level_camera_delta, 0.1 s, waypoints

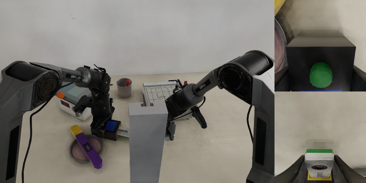R -3 609 522, -56 81 17, -28 0 -96, 34. L -126 612 556, 0 100 0, 25 0 97, 64. Camera 603, 0 62 79, 100 0 0

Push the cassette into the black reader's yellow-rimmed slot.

R464495510500500500493 L507499498500500500493
